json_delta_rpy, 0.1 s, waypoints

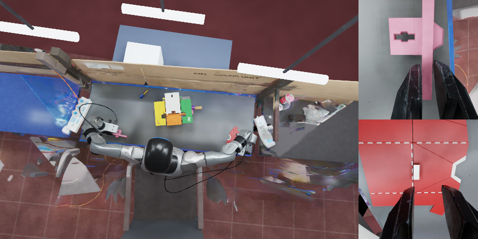R 166 -430 62, -2 5 -100, 23 97 4, 24. L 90 353 55, -27 -31 -91, -96 6 26, 10. Camera 55 -72 1270, 15 2 -99, 15 -99 0

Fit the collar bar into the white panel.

{"right": {"position": {"x": 0.0, "y": -10.6, "z": 2.4}, "rotation": {"roll": -2.3, "pitch": -0.7, "yaw": 0.1}, "grip": 0.30}, "left": {"position": {"x": 16.0, "y": -31.7, "z": 21.7}, "rotation": {"roll": -0.3, "pitch": 0.0, "yaw": 1.2}, "grip": 0.00}}
